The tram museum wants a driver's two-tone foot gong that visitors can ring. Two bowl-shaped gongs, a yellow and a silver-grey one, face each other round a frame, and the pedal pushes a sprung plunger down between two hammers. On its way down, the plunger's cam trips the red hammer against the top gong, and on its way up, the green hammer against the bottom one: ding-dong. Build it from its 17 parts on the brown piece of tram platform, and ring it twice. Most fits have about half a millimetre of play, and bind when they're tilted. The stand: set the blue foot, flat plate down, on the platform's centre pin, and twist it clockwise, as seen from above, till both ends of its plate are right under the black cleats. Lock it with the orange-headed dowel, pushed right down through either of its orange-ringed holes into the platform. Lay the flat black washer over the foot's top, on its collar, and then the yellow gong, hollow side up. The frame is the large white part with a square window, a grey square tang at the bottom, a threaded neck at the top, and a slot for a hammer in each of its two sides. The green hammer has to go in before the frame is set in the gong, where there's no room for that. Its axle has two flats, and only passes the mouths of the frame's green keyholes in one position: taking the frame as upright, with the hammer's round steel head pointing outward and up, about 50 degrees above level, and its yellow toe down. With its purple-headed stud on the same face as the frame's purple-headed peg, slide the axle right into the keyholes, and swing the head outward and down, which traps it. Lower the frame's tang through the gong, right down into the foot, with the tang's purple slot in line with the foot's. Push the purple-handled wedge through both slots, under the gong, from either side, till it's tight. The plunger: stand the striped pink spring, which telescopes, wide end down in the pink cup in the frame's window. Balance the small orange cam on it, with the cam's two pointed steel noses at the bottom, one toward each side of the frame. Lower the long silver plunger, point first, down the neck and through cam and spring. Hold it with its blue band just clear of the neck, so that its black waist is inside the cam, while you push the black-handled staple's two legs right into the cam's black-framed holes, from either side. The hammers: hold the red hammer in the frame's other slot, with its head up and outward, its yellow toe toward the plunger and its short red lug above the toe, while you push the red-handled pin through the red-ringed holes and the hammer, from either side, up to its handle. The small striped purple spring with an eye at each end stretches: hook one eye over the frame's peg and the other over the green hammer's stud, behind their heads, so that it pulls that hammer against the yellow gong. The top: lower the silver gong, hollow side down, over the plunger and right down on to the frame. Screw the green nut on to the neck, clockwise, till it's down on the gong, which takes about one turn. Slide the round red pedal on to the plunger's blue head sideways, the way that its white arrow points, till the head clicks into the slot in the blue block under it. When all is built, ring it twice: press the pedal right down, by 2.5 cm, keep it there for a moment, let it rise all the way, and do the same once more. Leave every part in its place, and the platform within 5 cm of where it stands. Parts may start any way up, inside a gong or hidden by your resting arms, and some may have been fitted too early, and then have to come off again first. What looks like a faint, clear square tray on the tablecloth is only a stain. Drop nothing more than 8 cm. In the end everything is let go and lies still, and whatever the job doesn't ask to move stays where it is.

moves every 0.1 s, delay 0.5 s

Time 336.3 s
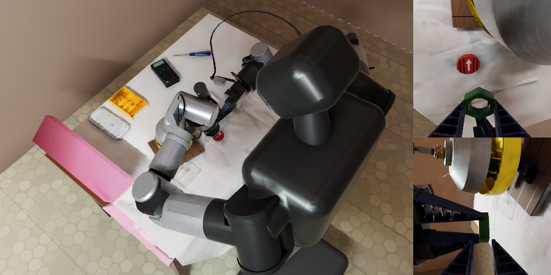C560 R510756412432534435512593535022e608698437 L502759407511593534437480575034e471701321

R501499517500516500500 L487474499494484499490
R501500510500509500500 L486474498494484499490
R502500502 L486474499494485499490
L484476499494484499490e497471509
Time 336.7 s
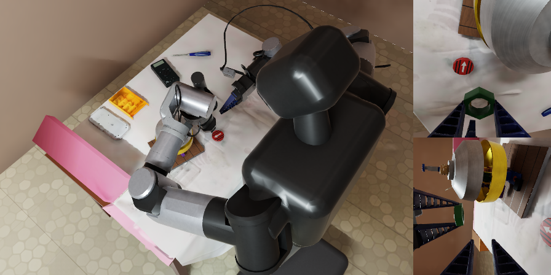C560 R513755420421533448518593532022e616695436 L497750405505596528421487560034e470696324

L483477498494484499490e496468507
L476482497494484500490
L476487496494484500490
L477496496494485499490
